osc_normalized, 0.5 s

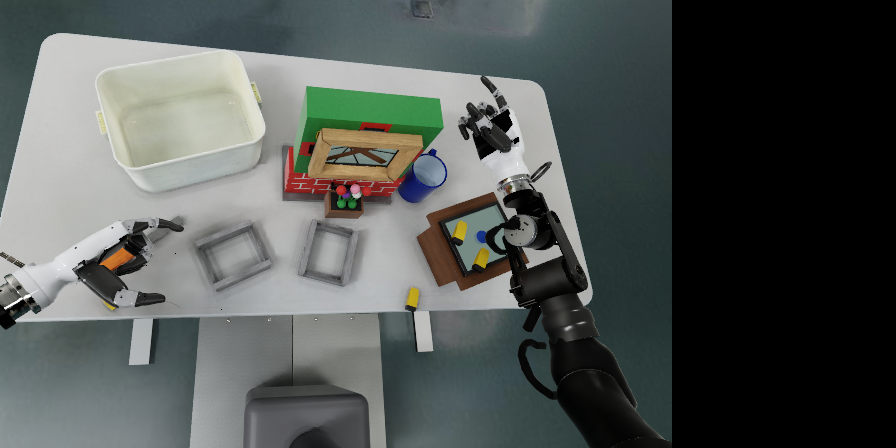R 621 -181 233, 52 50 70, 84 -46 -30, 89, tips -70 98 178, -70 202 185, -67 123 143, -86 121 132, -107 126 124. L 317 287 167, -12 -99 2, 98 -12 -16, 92, tips 28 87 188, 27 208 192, 40 128 150, 61 130 141, 82 136 135. Camera 195 170 748, 31 -19 -93, 0 -98 20

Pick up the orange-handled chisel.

[0.000, 0.000, 0.000, 0.000, 0.000, 0.000, -1.00, 0.000, 0.000, 0.000, 0.000, 0.000, 0.000, 0.000, 0.000, 0.000, 0.000, 0.000, 0.000, 0.000, 0.000, 0.000, 0.109, 0.121, -0.146, 0.434, 0.123, 0.056, 0.00, 0.012, 0.107, 0.019, 0.031, -0.133, 0.047, 0.000, 0.000, 0.000, 0.000, 0.000, 0.000, 0.000, 0.000, 0.000]
